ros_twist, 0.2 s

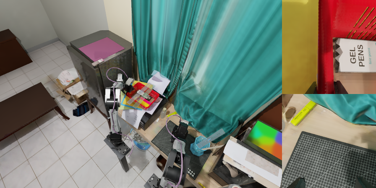R 394 -69 244, 70 27 -66, 33 -94 -4, 41. L 417 483 252, 70 -10 -70, 9 -97 22, 10. Camera -160 -187 1264, 45 44 -78, 69 -72 0

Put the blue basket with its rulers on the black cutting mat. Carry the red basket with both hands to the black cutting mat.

right_twist: {linear: {x: -0.016, y: 0.104, z: 0.043}, angular: {x: 0.06, y: 0.03, z: 0.00}}
right_gripper: {position: 0.041}
left_twist: {linear: {x: 0.000, y: 0.000, z: 0.000}, angular: {x: 0.00, y: 0.00, z: 0.00}}
left_gripper: {position: 0.000}
